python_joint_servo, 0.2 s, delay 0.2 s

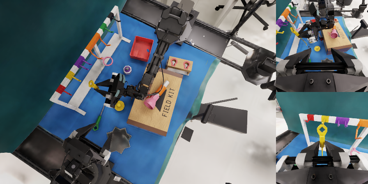R joints 7 42 -22 95 -78 -74, 139 113 198, 95 27 -16, 28 -96 4, 16. L joints -6 -68 56 5 40 -6, 2 254 276, 1 -87 -50, -100 -2 0, 68. Camera -118 201 891, 12 -22 -97, -87 -49 0
right.servo_j([0.114, 0.735, -0.388, 1.666, -1.354, -1.287])
right.gripper.move(0.016)
left.servo_j([-0.108, -1.192, 0.982, 0.081, 0.703, -0.097])
left.gripper.move(0.068)

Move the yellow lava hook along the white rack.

right.servo_j([0.061, 0.772, -0.473, 1.663, -1.310, -1.323])
right.gripper.move(0.002)
